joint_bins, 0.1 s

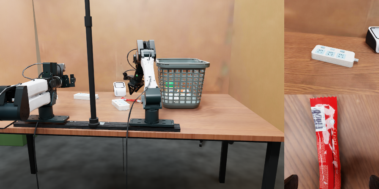R joints 11 138 119 -62 -15 -56, 490 -105 62, 13 29 -95, 93 -37 2, 65. L joints 3 1 0 -5 0 -5, 242 249 177, 100 1 -10, 2 -100 8, 97. Camera -954 -287 381, 97 8 -22, 9 -100 0

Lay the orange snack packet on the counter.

128 127 135 122 129 135 174 128 128 128 128 128 128 255
